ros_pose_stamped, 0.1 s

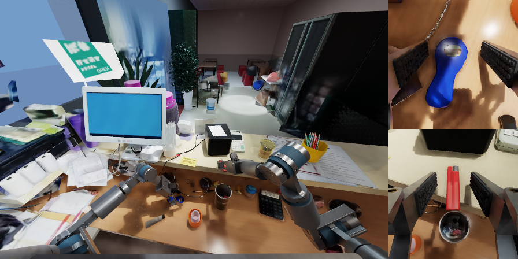R 511 -149 323, 72 12 -69, 16 -99 0, 46. L 489 94 25, 8 -45 -89, -98 -18 0, 71. Base. Camera 47 0 839, 83 0 -56, 0 -100 -1
right_pose: {position: {x: 0.5110, y: -0.1491, z: 0.3231}, orientation: {x: -0.915, y: -0.074, z: -0.394, w: 0.032}}
right_gripper: {position: 0.0463}
left_pose: {position: {x: 0.4892, y: 0.0941, z: 0.0247}, orientation: {x: 0.747, y: -0.622, z: 0.179, w: 0.149}}
left_gripper: {position: 0.0708}
base: {forward: 0.0000, left: 0.0000, turn_left: 0.000}

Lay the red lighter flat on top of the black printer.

right_pose: {position: {x: 0.5104, y: -0.1490, z: 0.3198}, orientation: {x: -0.915, y: -0.075, z: -0.394, w: 0.033}}
right_gripper: {position: 0.0456}
left_pose: {position: {x: 0.4908, y: 0.0928, z: 0.0225}, orientation: {x: 0.747, y: -0.622, z: 0.179, w: 0.149}}
left_gripper: {position: 0.0719}
base: {forward: -0.0001, left: 0.0000, turn_left: 0.000}
